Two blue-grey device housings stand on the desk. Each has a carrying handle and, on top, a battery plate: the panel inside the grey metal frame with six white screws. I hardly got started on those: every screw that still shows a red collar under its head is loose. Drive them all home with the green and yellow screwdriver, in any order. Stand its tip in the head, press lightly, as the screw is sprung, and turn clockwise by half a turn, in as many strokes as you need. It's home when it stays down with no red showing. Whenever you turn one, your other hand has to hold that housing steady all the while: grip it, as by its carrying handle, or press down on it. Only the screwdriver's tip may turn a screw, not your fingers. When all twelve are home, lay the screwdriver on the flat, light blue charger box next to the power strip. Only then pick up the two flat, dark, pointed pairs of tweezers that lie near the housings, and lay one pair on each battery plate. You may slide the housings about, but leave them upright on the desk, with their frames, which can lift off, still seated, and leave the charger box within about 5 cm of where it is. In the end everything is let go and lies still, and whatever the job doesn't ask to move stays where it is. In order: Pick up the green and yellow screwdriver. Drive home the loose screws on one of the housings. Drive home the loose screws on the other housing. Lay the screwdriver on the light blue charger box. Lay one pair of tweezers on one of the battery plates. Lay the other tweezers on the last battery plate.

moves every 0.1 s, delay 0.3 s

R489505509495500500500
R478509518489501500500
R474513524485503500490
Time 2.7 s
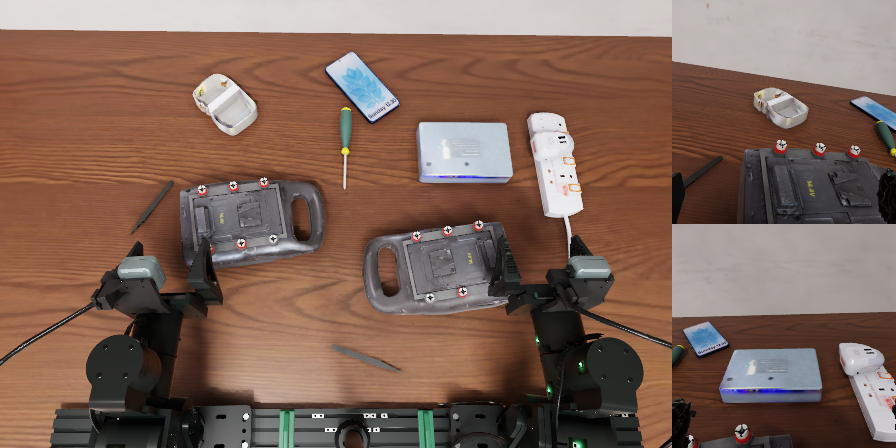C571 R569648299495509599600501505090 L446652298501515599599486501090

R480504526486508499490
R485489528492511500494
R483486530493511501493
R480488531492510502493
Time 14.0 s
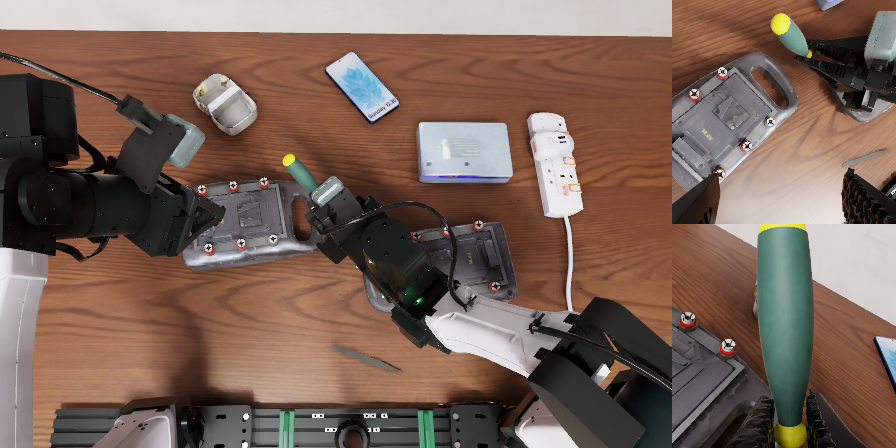C571 R492659319441528576572475565013 L464625301550581532578475443055

R485471478512488504490 L510496506498508501500
R487472480510489504490 L508496506499507501495
R487474480509490504490 L507495504499506501495
R488474481509490504490 L509495505498506501500
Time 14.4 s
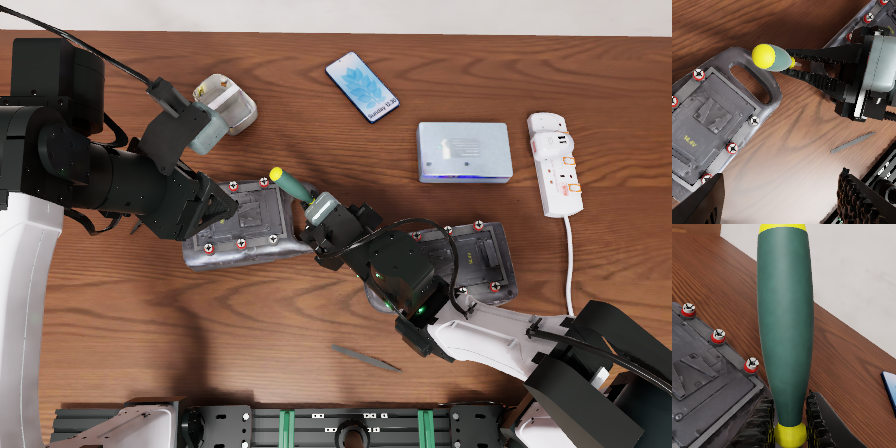C571 R489655315433519572565467569013 L468624302551583520572471437051

R488474481509490504490 L508497505498506501500
R489475481509491504490 L507497505498506501500
R489476481509491504490 L507497505499506501500
R490478482507492504490 L506496505500505501500
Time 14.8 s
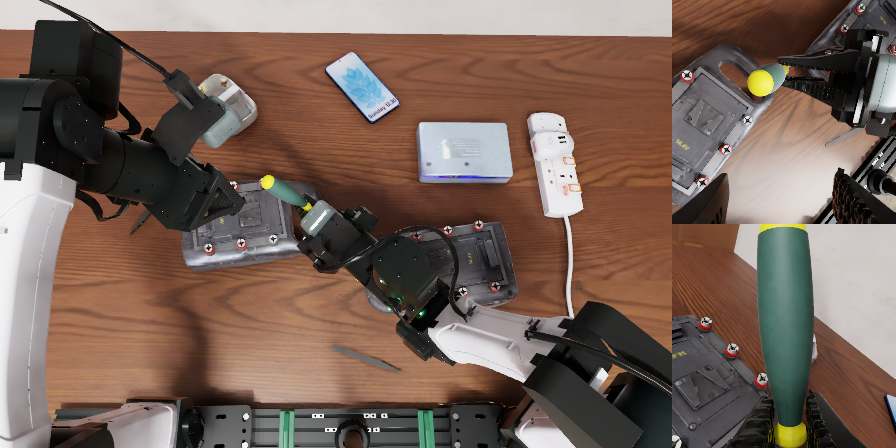C571 R487652313428514568560463571013 L470624303551585514569469435046

R492481485505493503490 L505496504501504500500
R493483487504494503490 L503496503
R494482488504495504490 L502497502
R494482488503496504490 L502497502
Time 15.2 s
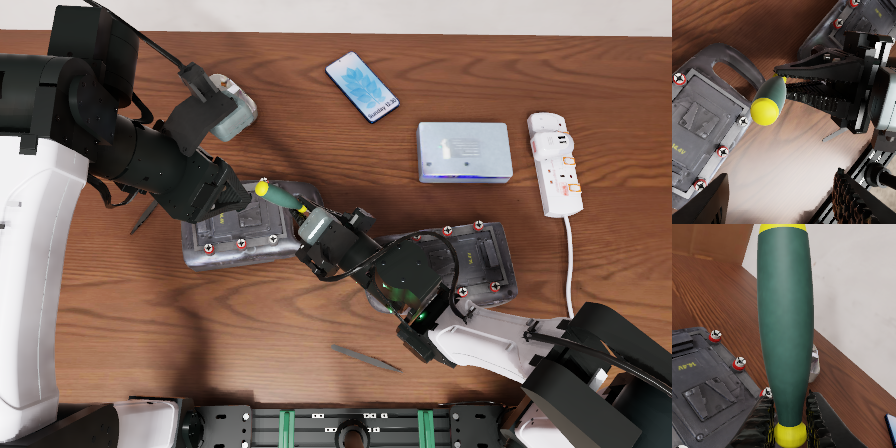C571 R486650311425510566557459571013 L472624304551586509567468433046

R495483489503496504490 L502497502
R496483491503497504490 L502498501
R498486494502498503490 L502499501
R499491496
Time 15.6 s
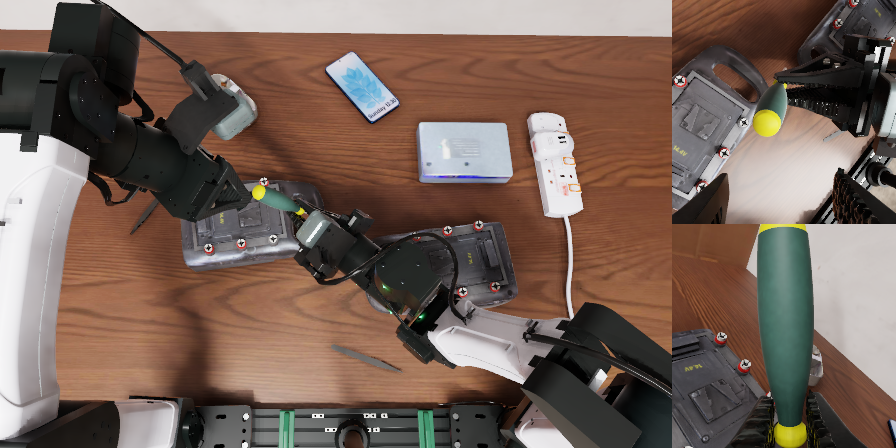C571 R485650310424510564556458572013 L472624304551586509566468432046

R499496498
hold
R500502500
hold
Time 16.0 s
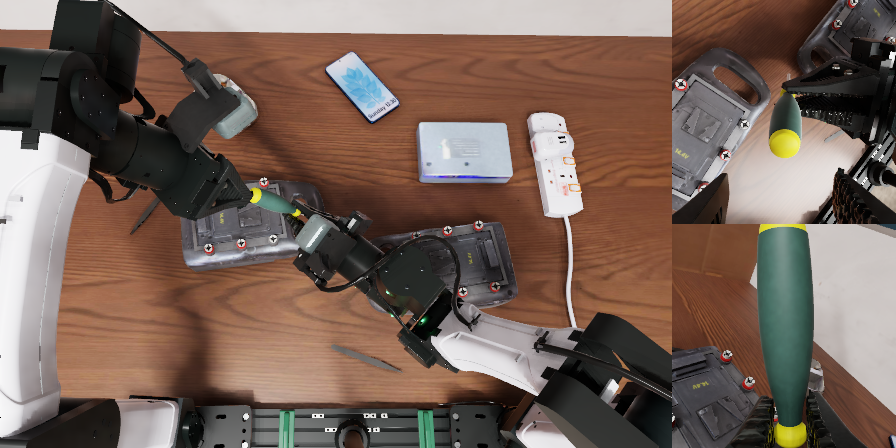C571 R484645307422505562555458572013 L473623304551586509565469431046

R500502501
R500502501
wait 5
L507512501499499500495
L514523503499499500495
L513524500
L510522496497497501500
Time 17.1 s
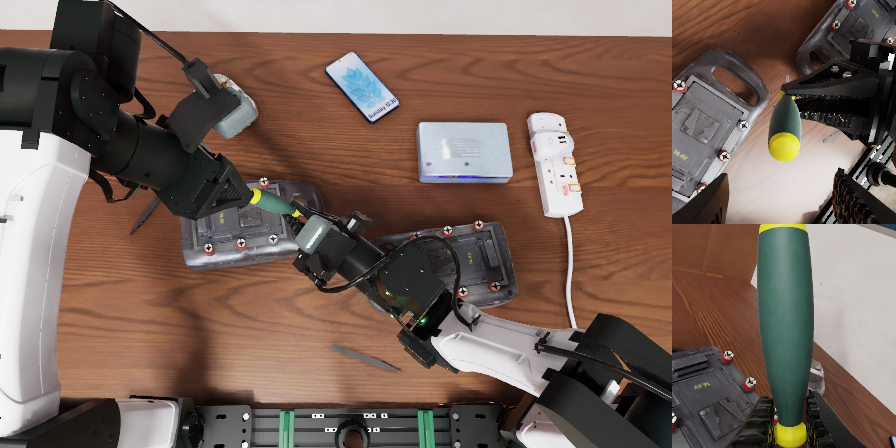C571 R484645307422506562555458572013 L473623305551585510565469430045

L508519497499497501500
L508519497499497501500
L505517496498497501500
L503514496499496501500
